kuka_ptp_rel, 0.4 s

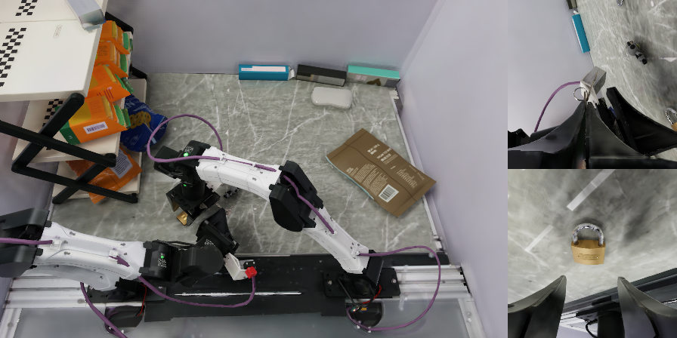R joints 64 142 129 -74 -3 108, 191 168 50, -2 8 -100, -70 -71 -4, 57. L joints -92 60 22 5 -50 70, 141 57 149, 75 -57 -35, -22 29 -93, 2. Camera -202 26 943, 51 -5 -86, -3 -100 4

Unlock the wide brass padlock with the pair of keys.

R: PTP_REL {A1 0.13, A2 0.03, A3 0.01, A4 0.19, A5 0.01, A6 -0.24}
R: GRIP(58.1)
L: PTP_REL {A1 0.06, A2 -0.33, A3 -0.01, A4 -0.28, A5 -0.03, A6 0.04}
L: GRIP(0.0)
